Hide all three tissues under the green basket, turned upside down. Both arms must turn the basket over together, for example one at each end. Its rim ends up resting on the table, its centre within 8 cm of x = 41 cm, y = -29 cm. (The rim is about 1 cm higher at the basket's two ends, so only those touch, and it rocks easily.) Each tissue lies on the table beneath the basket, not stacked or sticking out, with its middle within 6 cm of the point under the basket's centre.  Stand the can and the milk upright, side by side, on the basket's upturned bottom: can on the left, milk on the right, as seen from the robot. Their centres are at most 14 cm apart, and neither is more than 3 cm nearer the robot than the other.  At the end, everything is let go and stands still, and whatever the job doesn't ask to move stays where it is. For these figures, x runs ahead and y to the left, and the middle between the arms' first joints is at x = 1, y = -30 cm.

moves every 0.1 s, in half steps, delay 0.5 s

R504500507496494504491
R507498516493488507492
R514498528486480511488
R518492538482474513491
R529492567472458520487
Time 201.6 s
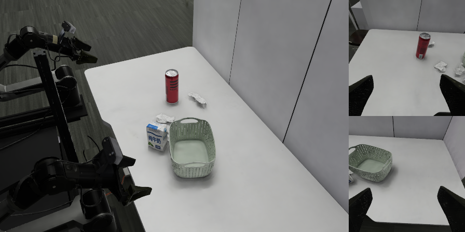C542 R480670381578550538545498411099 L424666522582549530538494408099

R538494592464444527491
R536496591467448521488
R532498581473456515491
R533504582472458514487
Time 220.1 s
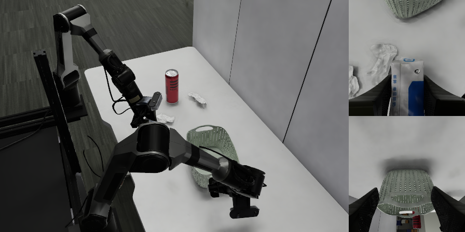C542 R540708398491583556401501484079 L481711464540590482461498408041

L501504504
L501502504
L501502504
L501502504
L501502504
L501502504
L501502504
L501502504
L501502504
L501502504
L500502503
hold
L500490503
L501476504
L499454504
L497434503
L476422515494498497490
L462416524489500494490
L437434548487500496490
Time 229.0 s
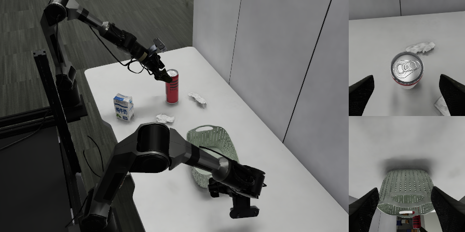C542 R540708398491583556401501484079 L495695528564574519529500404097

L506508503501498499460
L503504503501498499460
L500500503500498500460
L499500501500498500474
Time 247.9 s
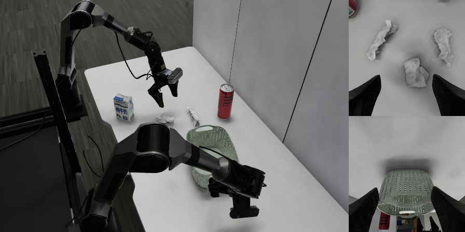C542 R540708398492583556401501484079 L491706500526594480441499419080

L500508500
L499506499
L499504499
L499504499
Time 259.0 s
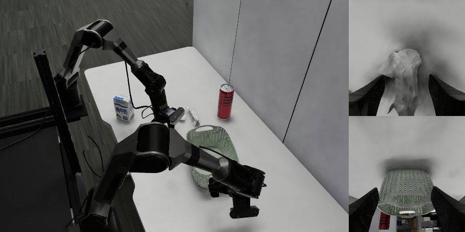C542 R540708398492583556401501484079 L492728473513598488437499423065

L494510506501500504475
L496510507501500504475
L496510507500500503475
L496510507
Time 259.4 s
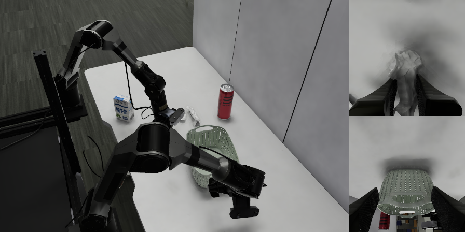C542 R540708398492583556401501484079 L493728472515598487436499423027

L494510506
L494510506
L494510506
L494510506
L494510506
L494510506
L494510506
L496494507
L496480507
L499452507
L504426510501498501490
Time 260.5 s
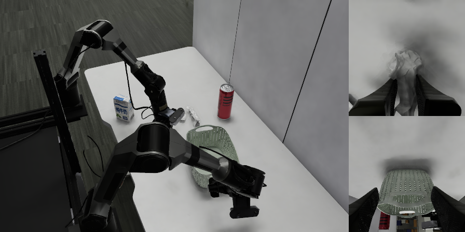C542 R540708398492583556401501484079 L493728472515598487436499423026

L544424527501492501490
L582434546501486499490
L599466560501484499490
L596496563500486500490
L561530544501492501490
L532550524
L513548507
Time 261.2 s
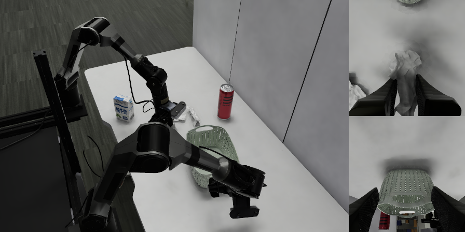C542 R540708398492583556401501484079 L498719475514598488439499421026

L513534499
L510514499
L508502500
L506498500
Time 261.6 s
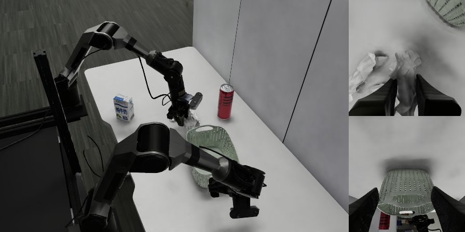C542 R540708398492583556401501484079 L509723484514599490445499417026

L503496500
L503496500
L503496500
L503496500
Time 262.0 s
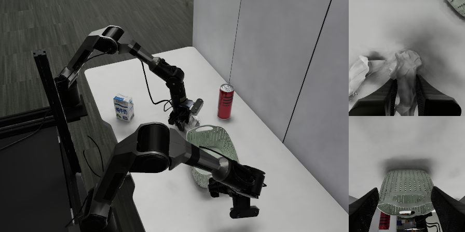C542 R540708398492583556401501484079 L510728484514598490444500417026

L504496501
L503496500
L503496500
L503496500
L503496500
L503496500
L503496500
L503496500
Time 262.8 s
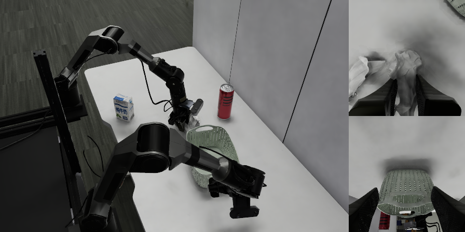C542 R540708398492583556401501484079 L510728484514598490444500417026

L503496500
L501496499
L501496499
L501496499
hold
L501496499
hold
hold
hold
hold
L503498500499498499518
L503498500500500500518
L501498499500500500515
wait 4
L501484501
L501468501
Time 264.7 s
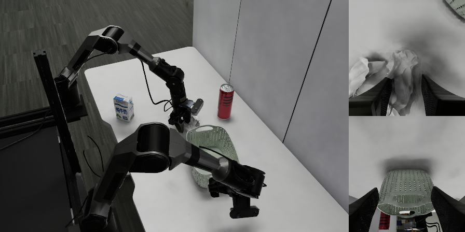C542 R540708398492583556401501484079 L510728484515598490444499417043

L497444506
L493426510499500501500
L480418537493502501508
L470418563486502500508
L458428583482502498516
L450440592482504498513
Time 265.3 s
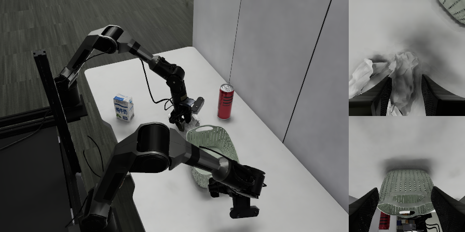C542 R540708398492583556401501484079 L511723484516598489444500417043

L449454579483504500519
L453462566484506498513
L460474548487504499512
L464482532490504499506
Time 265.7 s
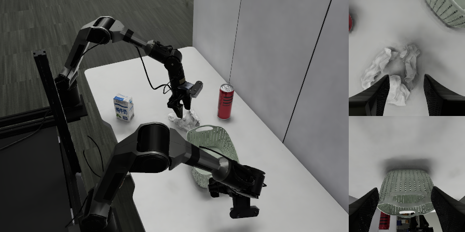C542 R540708398492583556401501484079 L509708492518597483444496417056

L476492515493504501500
L482500504496502504500
L486506497
L489508497
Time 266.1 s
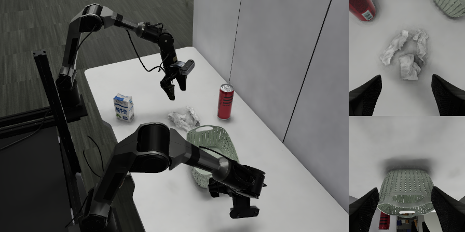C542 R540708398492583556401501484079 L503699506522594475443491418077

L489508497
L489508497
L489508497
L489508497
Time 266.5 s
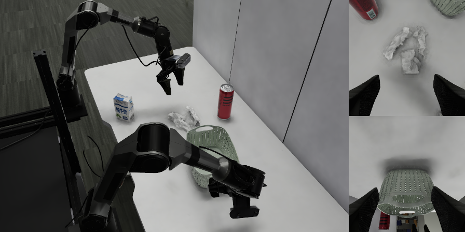C542 R540708398492583556401501484079 L501698507523593472442490419080

L489508497
L490506499
L493504499
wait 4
L506502492493502499484
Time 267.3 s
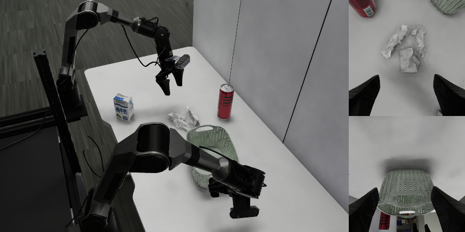C542 R540708398492583556401501484079 L500698507521594472442488419080

L510506482489504497484
L519508468477506494475
L526514458470506493482
L537516446462508490474
L547514439456508487482
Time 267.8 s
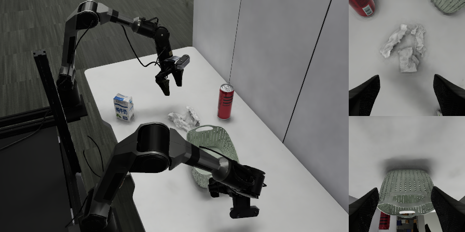C542 R540708398492583556401501484079 L500698507521593471442488419073

L558510431449506480474
L567506428445506476482
L573502428442504470478
L573502428442502470485
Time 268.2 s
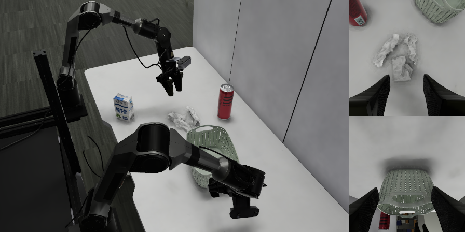C542 R540708398492583556401501484079 L503699500522587456439477424040

L563502433446502471500
L557500438451500473500
L547504445462500476500
L540506444470500479500
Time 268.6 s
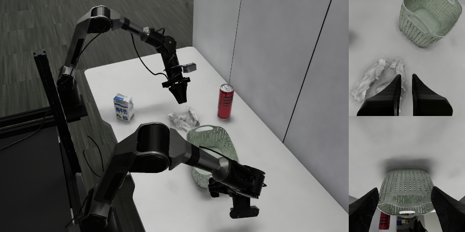C542 R540708398492583556401501484079 L512702489529567432434463435004

L527510448480500486500
L517512455489502491500
L509508469494502494500
L504504482
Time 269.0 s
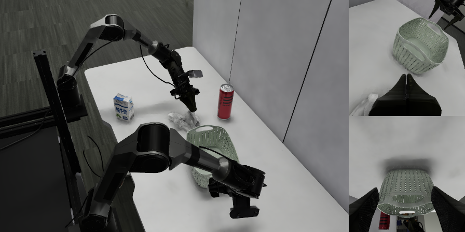C542 R540708398492583556401501484079 L521704480539541418430455445000

L504502490
L503502494
L501504493
L501504493
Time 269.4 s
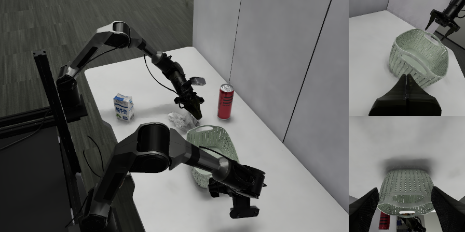C542 R540708398492583556401501484079 L524706473541533415428455448000

L501504493
L501504493
L501504493
L500502494
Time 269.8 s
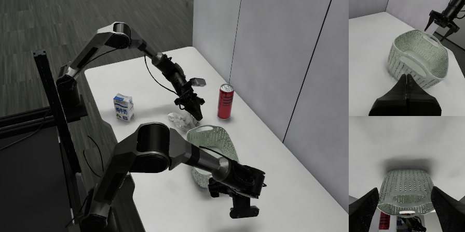C542 R540708398492583556401501484079 L524706473541532415427455448000

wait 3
R493508510504500501500 L503506489
R486516520506500503500 L504512479
R479520532511500506500 L506516469
R476522541514498506500 L507516462
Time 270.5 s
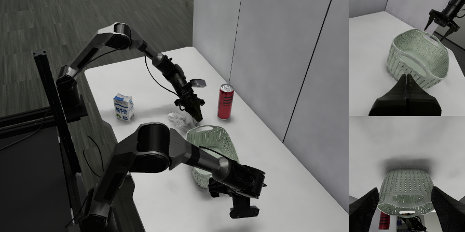C542 R540708398492583556401501484079 L524706472541532415427455448000

R481514541510498504500 L509512466
R487508538507500501500 L509506472
R491504537 L510502473501500501500
R493502535504500501500 L511502472500502500500
R490500541504498504500 L510502459499506501500
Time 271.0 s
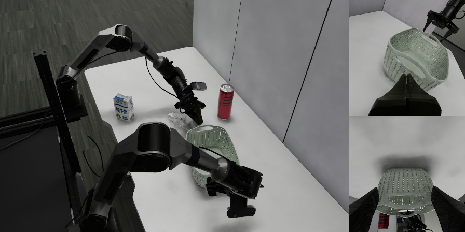C542 R537710402490580560401499484079 L525708467540531414426455450000

R488498548507496507500 L507502448497510500500
R477494556510490507500 L493496433496514501500
R464490566513486510500 L474490419496518501500
R456486563514484511500 L457488419496520501500
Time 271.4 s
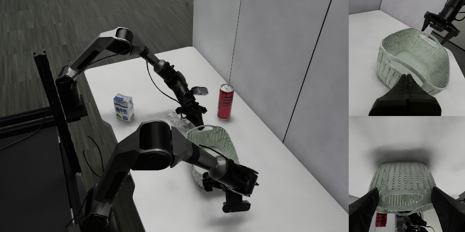C542 R536711408489578562401499483079 L526708462539531413425456450000

R450482560514484511500 L444484418497520500500
R447468560514484511500 L440472419497520500500
R447456560515484510500 L438460418496522499500
R450436563518482502500 L441444423494522500500
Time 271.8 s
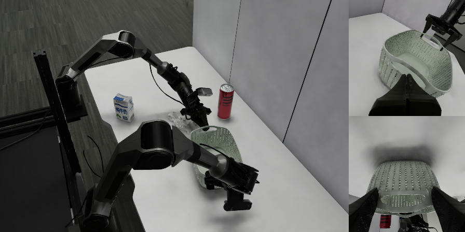C542 R538711408492579561401500487079 L530709462541530414426455449000

R453418569523480494500 L445430428493522499500
R451414576527476485500 L447430437493522501500
R451414585531472478500 L447438446493522501500
R449420590537466472500 L445452453493520504500
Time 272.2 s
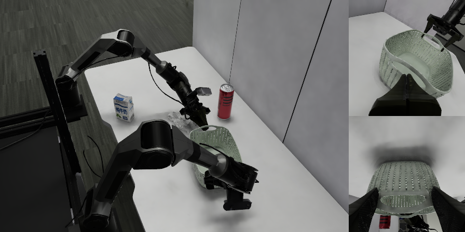C542 R537711409492579561401500486079 L529708463542531415428455447000

R446426593538460468500 L445460456493520504500
R443432596537454466500 L448464459491520503500
R439438597536452465500 L449464460493520501500
R433442597534450466500 L451460462492520500500
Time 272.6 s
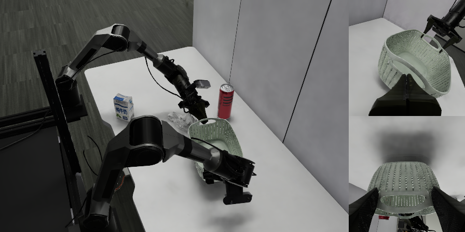C542 R538702410500577564402512485079 L528698464544530415427456447000

R429446596533448468500 L452458460492520500500
R427450594531446466500 L454454462490518499500
R424454594528444466500 L455452460490518499500
R420458593527444465500 L456450462489518497500
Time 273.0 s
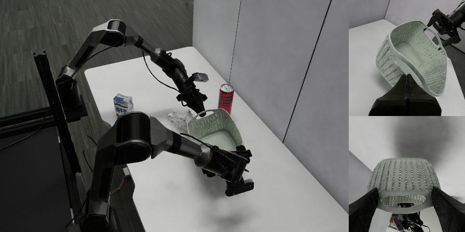C542 R539694416510568572409536479079 L526696469544531416429454446000

R417460593526444466500 L458448463489520497500
R413464591524442465500 L458448463487520496500
R412468590523442463500 L459446464487518496500
R409472587521442462500 L461446463487518496500
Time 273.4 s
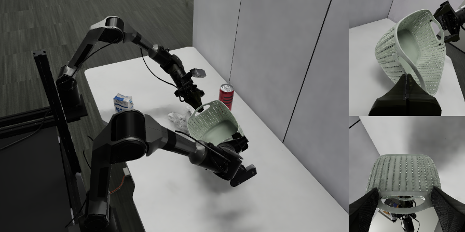C542 R540688422514558580423558472079 L524695474545532417431454444000

R406476584520442463500 L462444462489518494500
R406480581519442462500 L463442460487520493500
R406484579516444462500 L464440457487520493500
R409490576512444460500 L462440456486520494500
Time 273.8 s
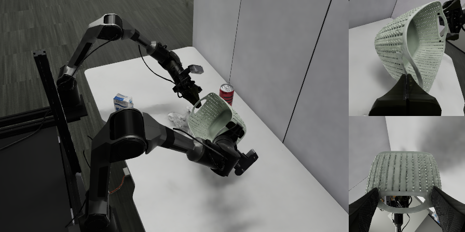C542 R539683429515549586443575467079 L523695480546533418433452443000

R412496573512446460500 L462440453486520494500
R415500570509446460500 L462440450486522491500
R420504567507448459500 L462438450486522491500
R425508566506450460500 L459440447487524493500
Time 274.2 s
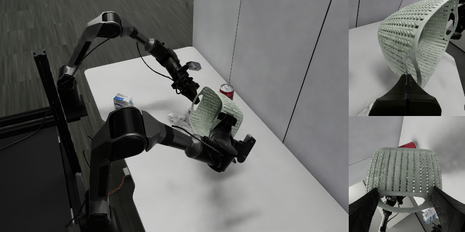C542 R536679436511541591469588464079 L522695486549535420436452440000

R430510563505452459500 L459438445487524493500
R436512560502454459500 L459440442487526493500
R442514558502454459500 L458442438489526491500
R446518556502454459500 L455444435489528491500
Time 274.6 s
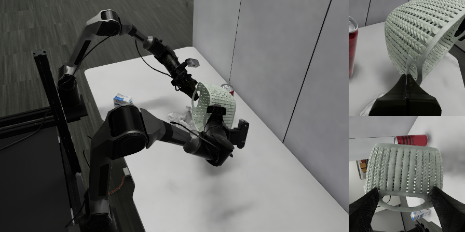C542 R531676443504536593498593464079 L521696492552536422439451437000

R446520553500454458500 L454446433490528493500
R447520552500456458500 L452448432490530493500
R449518551499458456500 L451450430490530493500
R452518551497458458500 L450452429489530494500
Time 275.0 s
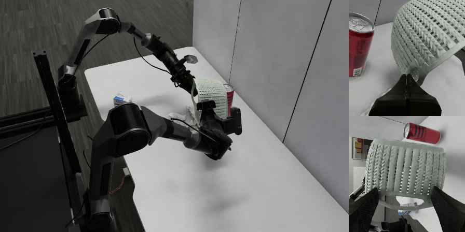C542 R527676448496535594526591467079 L521695498555537425442452434000

R453518549497458458500 L450454429490530496500
R453520549497456458500 L451456430490530496500
R453522549497456458500 L451456430490530496500
R452524551496456459500 L452456432490530496500
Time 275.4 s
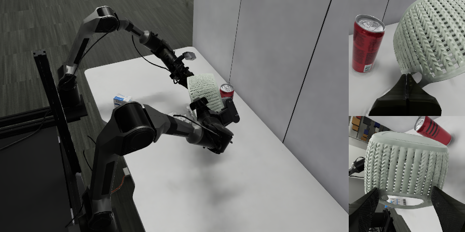C542 R524677453488537592551582474079 L520695503557539428444453431000

R452524551496456459500 L452458432492530497500
R453526552493456459500 L452458432490530499500
R454526551493456459500 L452458432489528500500
R456526552492456460500 L451460433489528500500
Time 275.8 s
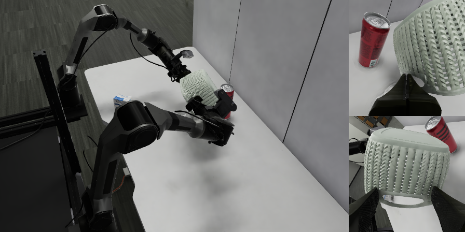C542 R522678457483543589573566482079 L518696506557542429446454430000

R454526553493456462500 L450462432489528500500
R456528555493458462500 L450464432489528500500
R457528556493458459500 L450468432487528501500
R457530559493460459500 L451470433487528501500
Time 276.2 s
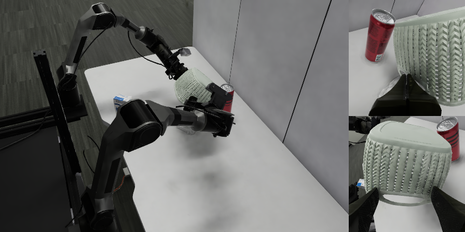C542 R521680460479551583588546494079 L515696511557545431447455428000

R457530562493460459500 L451474433486528503500
R459534563493460459500 L450480432486526503500
R457538565495462460500 L451484430486526503500
R456544563496466465500 L454492428486526503500
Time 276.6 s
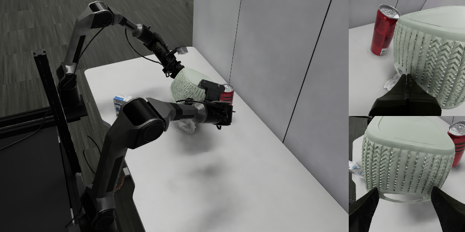C542 R520684464477561576596526508079 L512697515557548433450456426000

R456546563499470467500 L457500428486528500500
R453542561502474476500 L464504423486528500500
R450538558503478483500 L467510421486528500500
R447520552504482493500 L471502416483528500500
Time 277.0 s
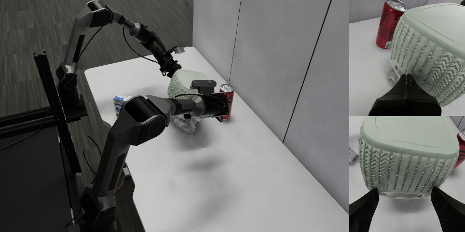C542 R521690467482572567597504522079 L508699518557550435453455424000

R445502549507484499500 L475492415483526500500
R443488548507486501500 L478482415483526500500
R443484548508486503500 L478480415482526498500
R443484548507486504500 L478480415482524498500
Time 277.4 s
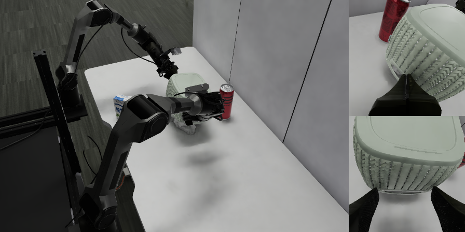C542 R522700470489577563595489530079 L505703520556552435453456424000

R443484548507486504500 L478480415483526500500
R443482548507486504500 L478480415483526500500
R443482548507486504500 L478478415483524500500
R443482548507486504500 L478478415483524500500
